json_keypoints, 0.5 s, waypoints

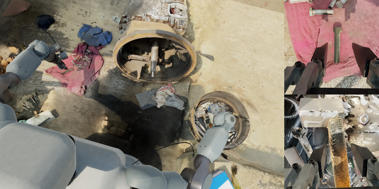R 396 -574 87, 15 -2 -99, 57 -81 10, 41. L 491 467 97, 7 -11 -99, -64 -77 4, 38. Camera 138 -189 1389, 23 6 -97, 27 -96 0
{"right": {"points": [378.6, -571.4, 206.1, 378.8, -549.1, 84.3, 413.4, -598.5, 90.4]}, "left": {"points": [481.7, 480.1, 216.1, 472.2, 444.7, 98.2, 509.2, 489.1, 96.1]}}

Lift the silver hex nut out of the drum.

{"right": {"points": [392.1, -579.4, 228.0, 407.0, -553.2, 108.0, 424.0, -611.1, 112.7]}, "left": {"points": [481.3, 480.2, 215.8, 472.3, 444.7, 97.9, 509.0, 489.2, 95.9]}}
